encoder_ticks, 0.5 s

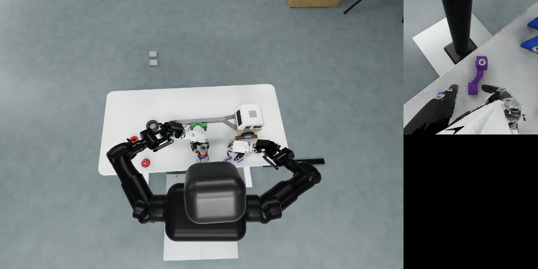R joints 53 -49 -1 82 -102 -1 34, 288 -172 36, -42 36 -83, 59 80 4, 34, tips -17 116 200, -17 167 214, -29 117 165, -49 121 160, -70 124 156. L joints -77 32 -4 -86 82 -29 -22, 294 4 158, -62 -33 -71, 50 -87 -3, 39, tips 19 100 206, 21 170 209, 30 114 158, 51 119 153, 72 125 149. Camera 2 26 1207, 35 -1 -94, 0 -100 1
2651,1495,2037,2979,885,2038,2438,34,-17,116,200,-17,167,214,-29,117,165,-49,121,160,-70,124,156,1171,2408,2007,1065,2984,1720,1796,39,19,100,206,21,170,209,30,114,158,51,119,153,72,125,149

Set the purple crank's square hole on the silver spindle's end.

2649,1510,2024,2960,885,2018,2437,31,-17,116,200,-17,168,214,-29,117,165,-49,121,160,-70,124,156,1171,2408,2007,1065,2984,1720,1795,0,19,100,206,21,170,209,30,114,157,51,119,153,72,125,149
